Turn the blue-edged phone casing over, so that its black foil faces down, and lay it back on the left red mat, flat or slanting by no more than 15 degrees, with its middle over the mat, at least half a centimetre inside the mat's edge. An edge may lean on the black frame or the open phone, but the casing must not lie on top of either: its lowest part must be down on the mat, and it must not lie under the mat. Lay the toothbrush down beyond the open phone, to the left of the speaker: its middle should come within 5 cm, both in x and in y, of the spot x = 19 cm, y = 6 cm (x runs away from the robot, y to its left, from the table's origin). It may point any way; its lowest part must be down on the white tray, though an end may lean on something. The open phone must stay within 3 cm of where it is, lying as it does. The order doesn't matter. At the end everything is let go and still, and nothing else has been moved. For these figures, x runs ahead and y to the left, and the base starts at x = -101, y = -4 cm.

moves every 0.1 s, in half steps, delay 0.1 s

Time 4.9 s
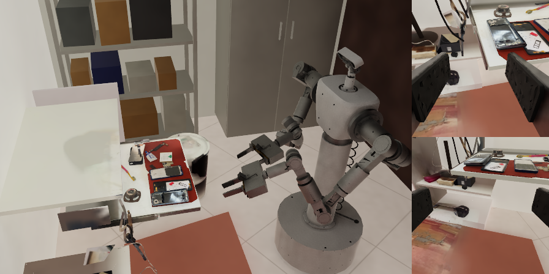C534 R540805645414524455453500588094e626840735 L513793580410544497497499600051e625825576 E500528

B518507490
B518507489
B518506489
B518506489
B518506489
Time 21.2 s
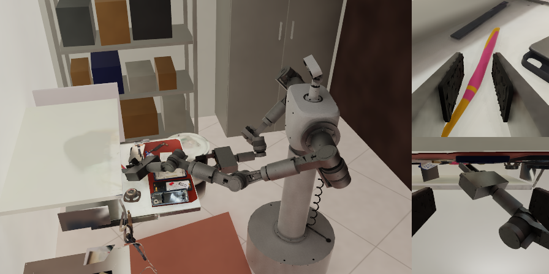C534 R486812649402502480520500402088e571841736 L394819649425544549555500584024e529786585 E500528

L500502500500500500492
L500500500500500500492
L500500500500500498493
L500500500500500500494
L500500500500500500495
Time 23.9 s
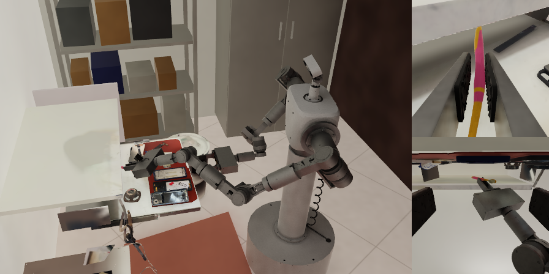C534 R486812649402502480520500402088e571841736 L400803628414543527530499595012e534800575 E500528

L529502367500462500500
L529508367498462500500
L529508367498462500500
L524512383500466500500
L520516393500470500500
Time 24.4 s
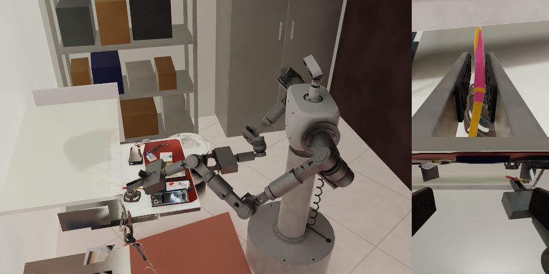C534 R486812649402502480520500402088e571841736 L408805591410543493492499600012e539810567 E500528

L502534432498482500500
L487552468498492500500
L484552487
L486542491
L490528496
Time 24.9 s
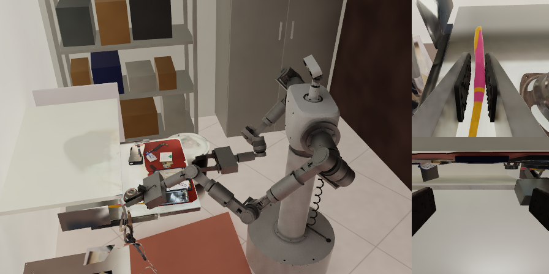C534 R486812648402502480520500402088e571841736 L407814580411543484483500599012e542814565 E500528

L496518498
L498508500
hold
hold
hold
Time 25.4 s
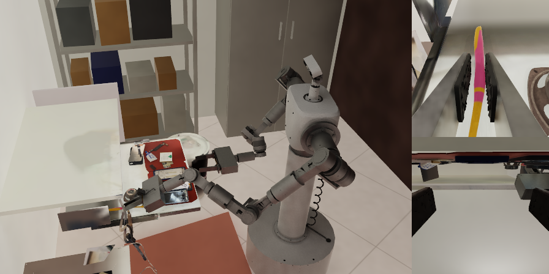C534 R486812648402502480520500402088e571841736 L406818580411543484483500599012e543815565 E500528

L500500500500500500523
L500500500500500500523
L500500500502500500508
hold
hold
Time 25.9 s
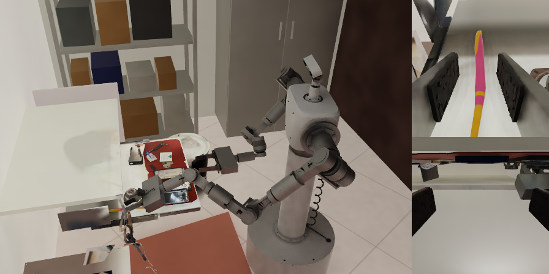C534 R486812648402502480520500402088e571841736 L406818580411543484483500598034e543815565 E500528

hold
L506490500
L514478503
L528462501
L538450501
L560440498
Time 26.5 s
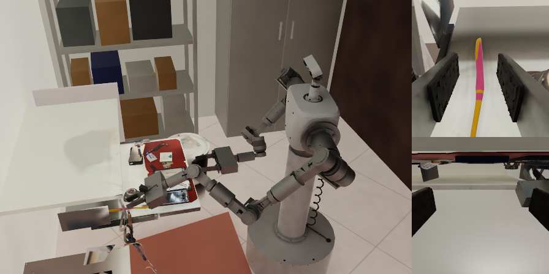C534 R486812648402502480520500402088e571841736 L410811580411543485483499598034e543815564 E500528

L578436497
L578442495
L572446495
L548460498
L530478499
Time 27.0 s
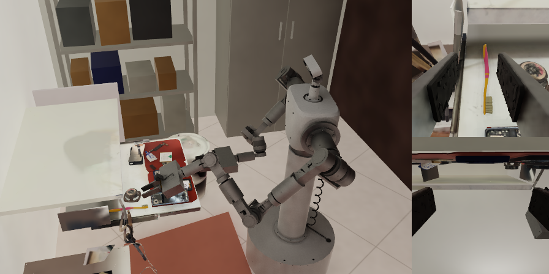C534 R486812648402502480520500402088e571841736 L429795579411543485483499598034e545817562 E500528

L514490501
L504496500
hold
hold
hold
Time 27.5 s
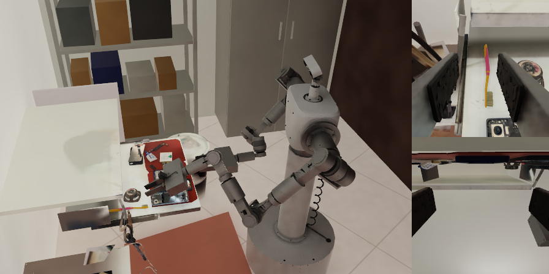C534 R486812648402502480520500402088e571841736 L431794579411543485483499598034e545817562 E500528

hold
hold
hold
hold
hold
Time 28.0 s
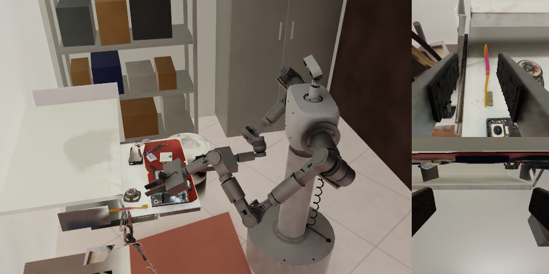C534 R486812648402502480520500402088e571841736 L431794579411543485483499598034e545817562 E500528

hold
hold
hold
hold
hold
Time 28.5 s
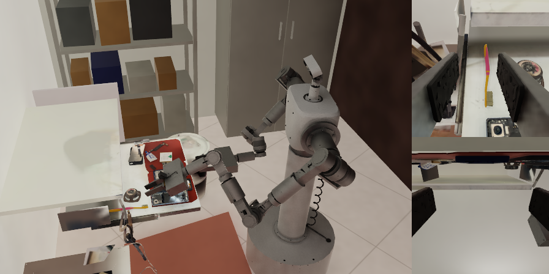C534 R486812648402502480520500402088e571841736 L431794579411543485483499598034e545817562 E500528

done
